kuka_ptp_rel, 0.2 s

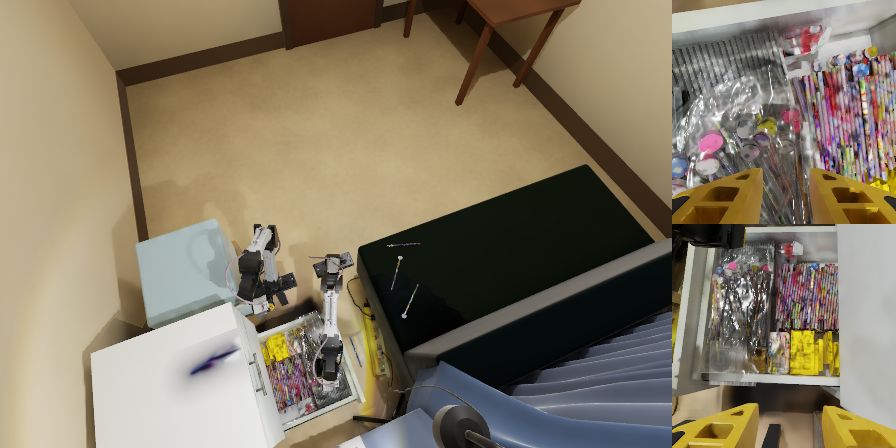R joints -26 63 95 -90 -15 -22, 199 -210 526, 57 1 -82, 1 -100 -1, 31. L joints -23 132 113 -46 13 -14, 493 -82 268, 30 -36 -88, -24 -92 30, 22. Camera 609 -64 1914, -43 17 -89, 36 93 0

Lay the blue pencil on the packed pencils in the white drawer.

R: GRIP(30.8)
L: PTP_REL {A1 2.74, A2 -1.15, A3 -0.02, A4 -3.39, A5 1.31, A6 5.06}
L: GRIP(22.4)
